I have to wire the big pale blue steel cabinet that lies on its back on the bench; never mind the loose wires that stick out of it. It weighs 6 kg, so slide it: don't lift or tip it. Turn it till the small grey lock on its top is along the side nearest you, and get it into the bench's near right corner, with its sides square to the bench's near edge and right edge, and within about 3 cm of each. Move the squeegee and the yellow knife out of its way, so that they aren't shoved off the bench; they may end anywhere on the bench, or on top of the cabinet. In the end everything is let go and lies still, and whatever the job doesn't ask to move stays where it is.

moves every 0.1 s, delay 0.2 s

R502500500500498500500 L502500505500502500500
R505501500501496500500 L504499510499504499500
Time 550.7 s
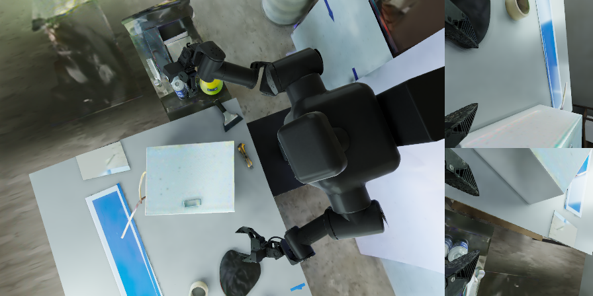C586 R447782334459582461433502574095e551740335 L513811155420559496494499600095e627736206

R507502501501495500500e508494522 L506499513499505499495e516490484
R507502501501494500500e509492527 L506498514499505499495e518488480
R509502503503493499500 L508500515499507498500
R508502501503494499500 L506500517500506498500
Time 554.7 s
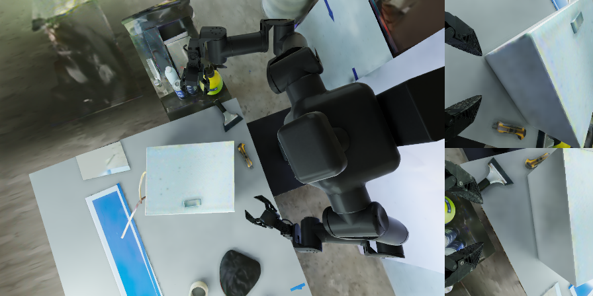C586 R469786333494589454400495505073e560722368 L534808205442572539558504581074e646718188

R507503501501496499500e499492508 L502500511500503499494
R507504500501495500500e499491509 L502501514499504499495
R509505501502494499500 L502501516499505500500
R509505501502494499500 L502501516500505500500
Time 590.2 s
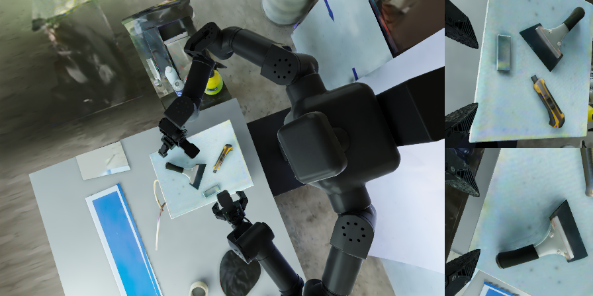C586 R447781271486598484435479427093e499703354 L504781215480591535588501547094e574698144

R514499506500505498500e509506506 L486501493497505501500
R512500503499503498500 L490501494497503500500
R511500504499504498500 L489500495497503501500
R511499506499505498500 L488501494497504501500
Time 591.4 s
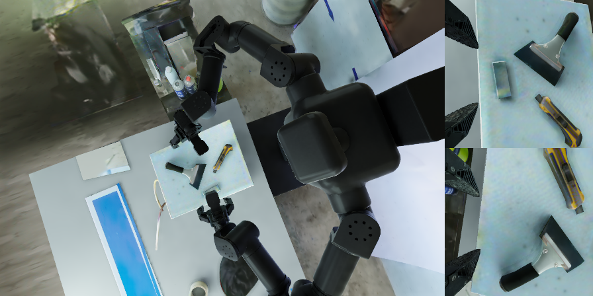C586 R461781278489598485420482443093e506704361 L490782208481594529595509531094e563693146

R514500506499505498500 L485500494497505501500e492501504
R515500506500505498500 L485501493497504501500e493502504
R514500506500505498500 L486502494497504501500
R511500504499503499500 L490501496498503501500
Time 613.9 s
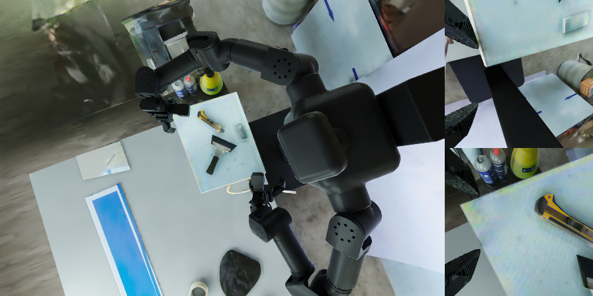C586 R446790304518598499492500400093e495704345 L557787239533578553592461500094e586707146

R484467517 L497463481
R481469522 L498464473
R484477520 L498474475
R488484515e493482503 L498482481
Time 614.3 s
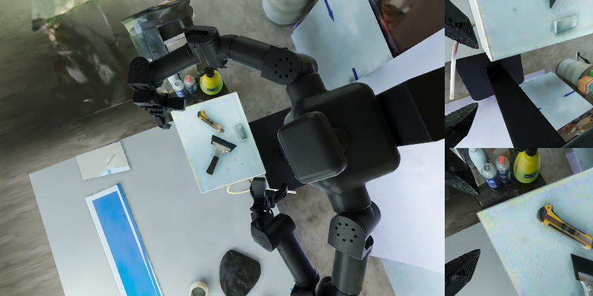C586 R441779310518598498493500400093e493700347 L558773232534578553592461499094e589701143

R494492508e495487503 L499490491
R496496507 L498496496
R499499502
R500500502
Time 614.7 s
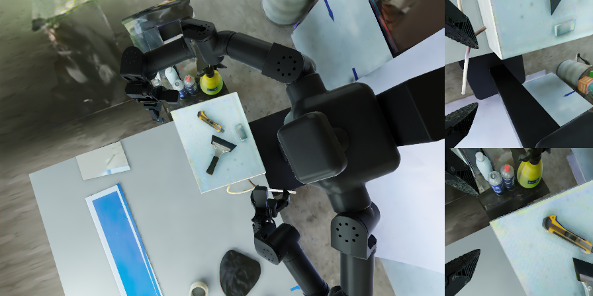C586 R438775313517599498493500400093e491696347 L557769227533578553592462500094e593695140

R500500502
R500500502
hold
hold
hold
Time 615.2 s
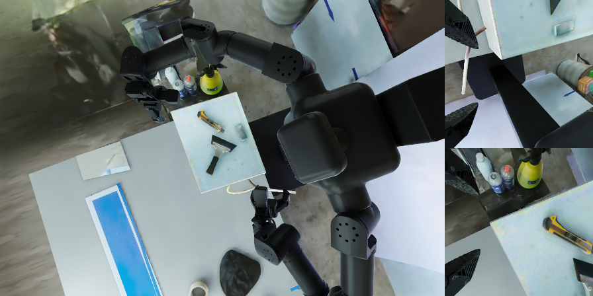C586 R438775313517599499492500400093e491695347 L557768227533578553592462500094e593695140

hold
hold
hold
hold
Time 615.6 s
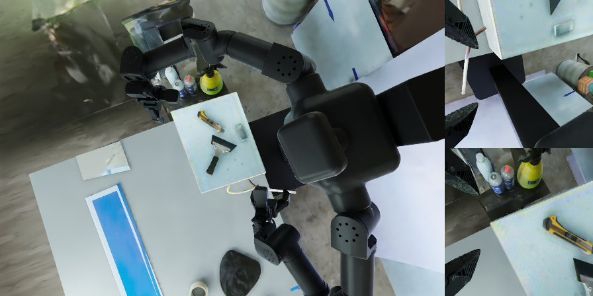C586 R438775313517599499492500400093e491695347 L557768227533578553592462500094e593695140

hold
hold
hold
hold
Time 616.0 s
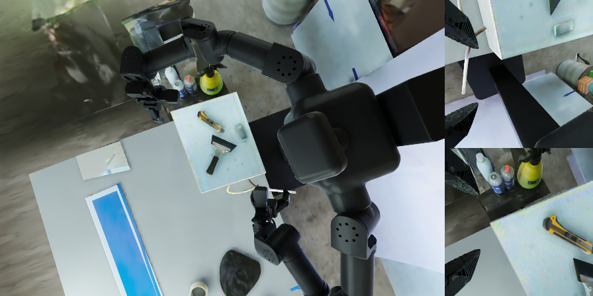C586 R438775313517599499492500400093e491695347 L557768227533578553592462500094e593695140

hold
hold
hold
hold
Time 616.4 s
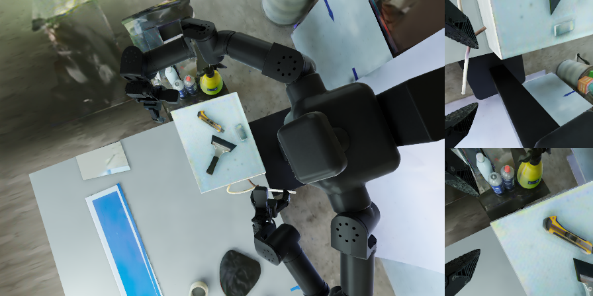C586 R438775313517599499492500400093e491695347 L557768227533578553592462500094e593695140

done
